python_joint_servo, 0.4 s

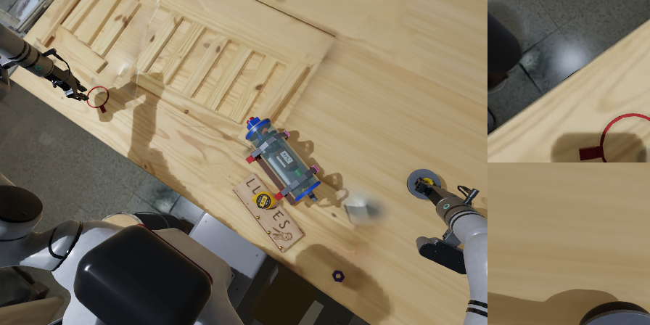R joints 40 65 -122 -53 -92 -49 -10, 515 -408 61, 51 7 -86, -14 99 0, 30. L joints -17 -48 103 42 90 89 69, 228 593 95, -1 -1 -100, 58 81 -1, 28. Camera 228 -95 763, 11 19 -97, 54 -84 -10
right.servo_j([0.702, 1.140, -2.131, -0.934, -1.605, -0.863, -0.181])
right.gripper.move(0.030)
left.servo_j([-0.303, -0.836, 1.793, 0.741, 1.572, 1.559, 1.207])
left.gripper.move(0.028)

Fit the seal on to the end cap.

right.gripper.move(0.000)
left.servo_j([-0.260, -0.867, 1.714, 0.793, 1.630, 1.568, 1.483])
left.gripper.move(0.026)
